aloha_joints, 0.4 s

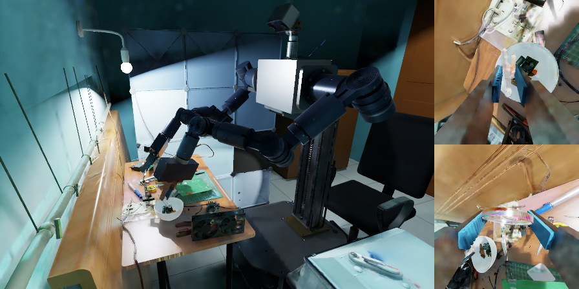R joints 147 -106 38 46 18 -51 -110, 652 -59 141, 64 37 -68, -9 -84 -54, 58. L joints -135 -103 153 -58 -14 76 1, 593 113 98, 42 -7 -90, -81 -47 -34, 18. Camera 678 926 599, -32 -88 -34, -94 34 0
[-2.358, -1.805, 2.678, -1.020, -0.250, 1.321, 0.014, 0.19, 2.570, -1.859, 0.666, 0.798, 0.307, -0.887, -1.919, 0.63]

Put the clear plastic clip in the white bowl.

[-2.308, -1.865, 2.581, -0.952, -0.147, 1.296, 0.077, 0.00, 2.570, -1.859, 0.666, 0.798, 0.307, -0.887, -1.919, 0.18]
